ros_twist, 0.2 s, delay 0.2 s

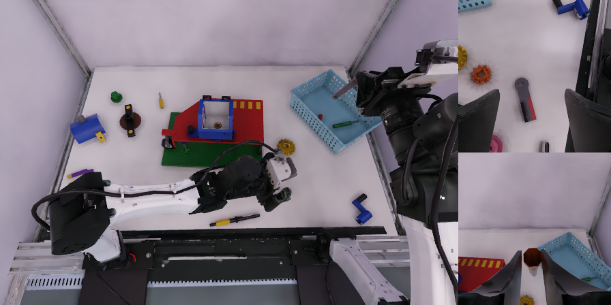R 272 -294 466, 100 6 7, 6 -100 -2, 20. L 158 -169 167, 24 -90 -36, -96 -26 2, 68. Camera -89 -10 837, 47 -2 -88, -2 -100 1

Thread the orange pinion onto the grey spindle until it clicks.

right_twist: {linear: {x: -0.018, y: -0.013, z: 0.005}, angular: {x: 0.01, y: -0.03, z: -0.02}}
right_gripper: {position: 0.000}
left_twist: {linear: {x: 0.080, y: -0.015, z: -0.114}, angular: {x: -0.03, y: -0.02, z: 0.16}}
left_gripper: {position: 0.069}
